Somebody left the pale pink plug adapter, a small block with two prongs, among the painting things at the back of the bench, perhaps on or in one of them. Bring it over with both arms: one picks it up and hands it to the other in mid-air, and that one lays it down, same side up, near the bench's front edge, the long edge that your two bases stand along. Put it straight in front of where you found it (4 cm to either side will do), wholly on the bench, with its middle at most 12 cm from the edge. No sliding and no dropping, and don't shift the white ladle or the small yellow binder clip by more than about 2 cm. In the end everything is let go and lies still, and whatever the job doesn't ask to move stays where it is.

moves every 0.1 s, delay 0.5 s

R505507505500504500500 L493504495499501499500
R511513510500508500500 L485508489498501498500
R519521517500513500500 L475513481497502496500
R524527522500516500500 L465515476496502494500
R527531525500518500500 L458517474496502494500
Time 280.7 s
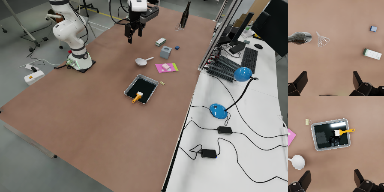C555 R493609420497600502442500419087e390551475 L614598653498600498461497408087e513553710

R527532526500519499500 L454517475495501493500
R527531525500520499500 L454518476495501493500
R527530525500520499500 L455519477494501494500
R526529525500520499500 L455520477494501494500
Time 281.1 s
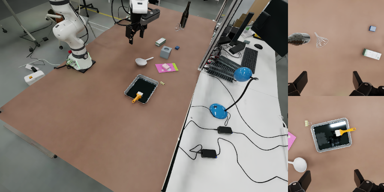C555 R496614423497600502434499425087e392551475 L611601649500600497458497409087e510552711

R527530525500520499500 L456520477494501494500
R527530525500520499500 L456520477494501494500
R527530525500521499500 L456519477494501494500
R527530525500521500500 L457519477494501494500
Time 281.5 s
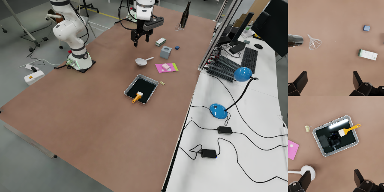C555 R504624430497600502421499438087e395552475 L600606641506600494455497411087e500550714

R527530525500520500500 L457518477494501493500
R527530524500520500500 L458518477494500493500
R528530524500520500500 L458518477494500494500
R528530523500520500500 L458518477494501494500
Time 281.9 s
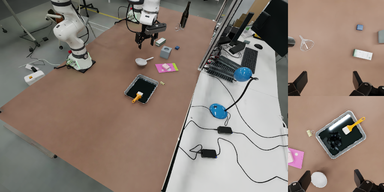C555 R511632436498600502412499452087e399553475 L590611634510599490453496412087e492550718

R528529523500520500500 L459518477493501494500
R530529523499520499500 L459518477493501494500
R531528522499520499500 L459517477493501494500
R532528522499520500500 L459517477494501494500
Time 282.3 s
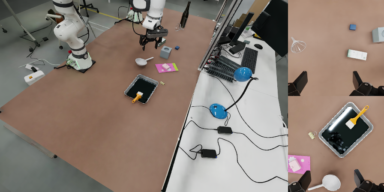C555 R518641444498600502404499471087e405555475 L579617626516598487450496414087e485550721

R532528521499520500500 L460516477494501494500
R532528520499520500500 L460516477494500494500
R533528520498520500500 L461516477494500494500
R533528520498520500500 L461516477494501494500
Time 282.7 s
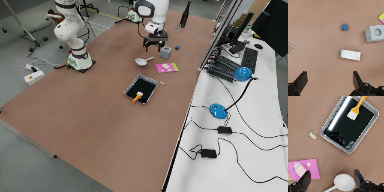C555 R525651452499600502401499490087e411558475 L568623618521596482447496415087e479551724

R533529520498520500500 L462516477494501494500
R533529519498520500500 L463516478494501494500
R533530518498520501500 L464516478494501494500
R534530517497520501500 L464516478494501493500
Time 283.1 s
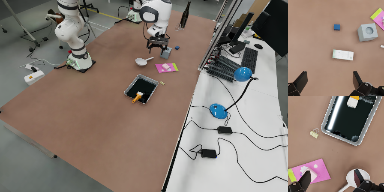C555 R532660459500600503400499510087e418561475 L557628611526594478445496417087e475552725

R535530517497519500500 L465516478495501493500
R535531517497519500500 L466515477495501492500
R534531517497520500500 L467515477495501492500
R534531517497520500500 L468516475495501492500
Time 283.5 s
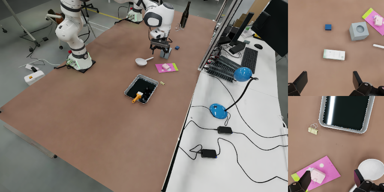C555 R540669467500600503404499529087e426567476 L546634603530591473442495419087e472553725

R535531517497520500500 L470517475495501493500
R535531517498519499500 L471517474495501493500
R533530516498518499500 L474516474495501494500
R528523511498514499500 L481512479496500495500
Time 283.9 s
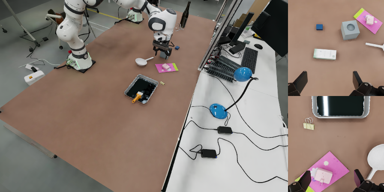C555 R548680474499600503413498549087e435575478 L532639595535588467439494421087e470553724

R524519510499511499500 L485510482497500496500
R522515508499508499500 L487507483497500497500
R520512508499507499500 L488505483497500497500
R518511507500506500500 L489503483497500498500
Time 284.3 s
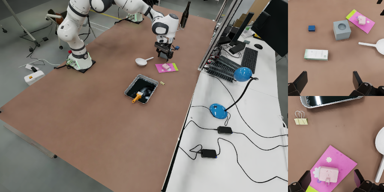C555 R554689480499600501422499563087e441582481 L523644589539585464437496422087e467554721

R515508506500504500500 L492501485497500498500
R513506505 L493500486497500498500
R511505504 L494500487497500499500
R510505505 L493500487497500499500
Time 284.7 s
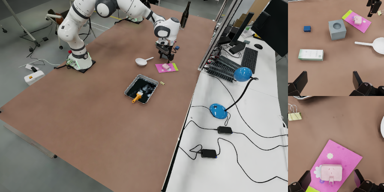C555 R559695483500600500429500571087e445588483 L517648585542583462436497423087e465555718

R509505505 L493501487497500499500
R508505506 L493501487497500498500
R506503505 L495500489
R505501503 L497498491
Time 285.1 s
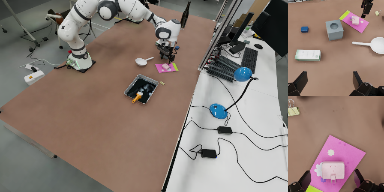C555 R562698484500600500431500573087e448593484 L514650583543581461436497423087e464555716

R504499502 L499496492
R503498501 L501496493
R502497501 L501496493
R502498501 L501496493
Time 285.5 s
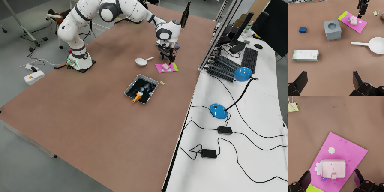C555 R564701486501600500431501573087e449595484 L512651581544580460435497424087e464556715

R502498502 L500497494
R502499502 L499498496
L499499498
hold
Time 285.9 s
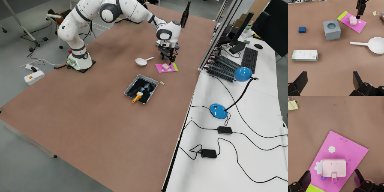C555 R564701486501600500431501573087e450596484 L512651581544580459435497424087e463556714

hold
hold
hold
hold
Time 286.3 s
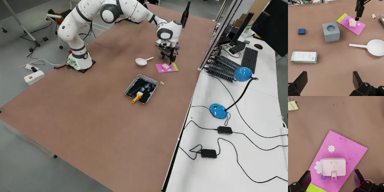C555 R565700486500600500432500573087e450597485 L512650579545579458436496424087e463556714

hold
R498508499
R498517499
R498527499500501500500
R499532499
R501529499
R503525500
R504520500
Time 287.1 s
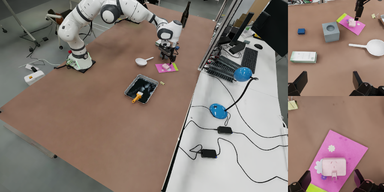C555 R565701486499600500432500574087e451598485 L512650579545579458436496424087e463556713

R504516500
R505513500
R505510500
R505509500
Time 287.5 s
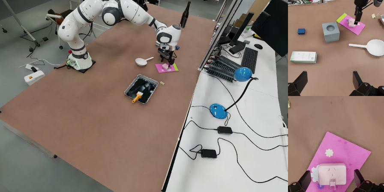C555 R563709486498600500433498574087e452601485 L512650579545579458436496424087e463556713

R505509501
R505510501
R506510501
R506507501
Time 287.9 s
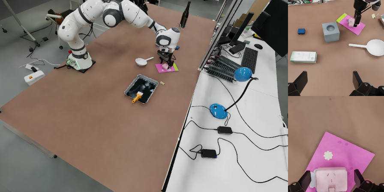C555 R563714486497600500433498574087e453604485 L512650579545579458436496424087e463556713

R506505501
R506503501
R506502501
R506501501
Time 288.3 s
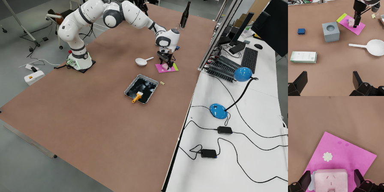C555 R563716486497600500433498574087e453605485 L512650579545579458436496424087e463556713

R505502500
R504502500
R502502500
hold
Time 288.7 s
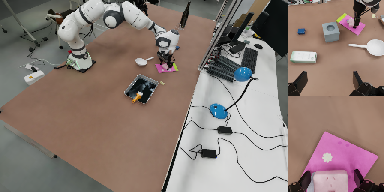C555 R563717486497600500433498574087e453605485 L512650579545579458436496424087e463556713

hold
hold
hold
R499499500500500500460
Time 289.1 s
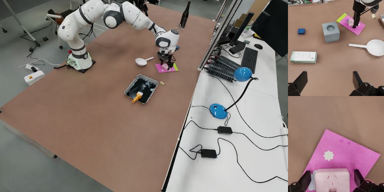C555 R564717486499600500433499574087e453606485 L512650579545579458436496424087e463556713

R499499500500500500460
R499499500500500500460
R499499500500500500460
R499499500500500500460
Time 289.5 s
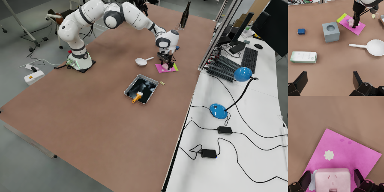C555 R565718486500600500433500574087e453606485 L512650579545579458436496424087e463556713

R499499500500500500460
R499499500500500500460
hold
hold
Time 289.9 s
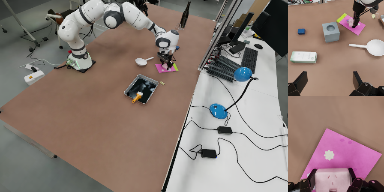C555 R565718486500600500433500574066e453606485 L512650579545579458436496424087e463556713

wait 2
R498489500 L493504495500501499500
R498479500 L487508490499501498500
R498466500500497500490 L477513483498502497500
R496456500500493501490 L472516478497501496500
R493450500500487502490 L470517474496500496500
R491448499500483503490 L471516473496500495500
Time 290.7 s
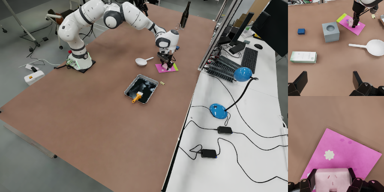C555 R565718486500600500433500574065e453606485 L512650579545579458435496424087e463556713

R487449501500480503490 L473515472495499494500
R484451503499479503490 L474515472495499493500
R476457508499478503490 L474515471495499493500
R469461513499477503490 L474516471495499492500
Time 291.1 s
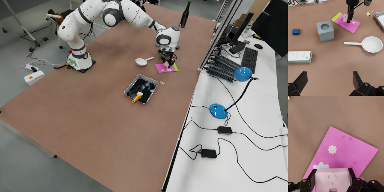C555 R567708486502600500430502572065e452601485 L503655575545577455432497427087e460557710

R461471517499477503490 L474517470494499492500
R455477520498477503490 L474518469494499493500
R451485522498477502490 L475518470494499493500
R451490523498477501490 L476519470495499494500
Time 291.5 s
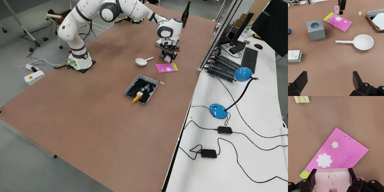C555 R566695487502600501420501561065e449594485 L494659569546575452430497429087e455561705

R451493523498476500490 L480517473495498495500
R451494523498476500490 L483516475495498496500
R452494522497476500490 L491513482496497498500
R452494522497476500490 L496510487497497499500
